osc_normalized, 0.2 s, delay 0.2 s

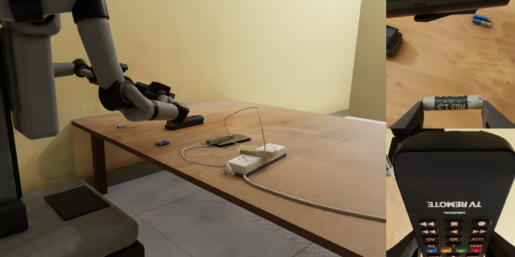R 439 95 157, 13 98 12, 36 -16 92, 46. L 379 183 128, 16 -88 -45, -94 -28 20, 42. Camera -258 -1025 341, 62 75 -25, 77 -64 0

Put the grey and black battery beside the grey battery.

[0.001, 0.000, 0.002, 0.000, 0.000, 0.000, 0.99, -0.039, 0.069, -0.109, 0.115, -0.026, -0.003, 0.17]
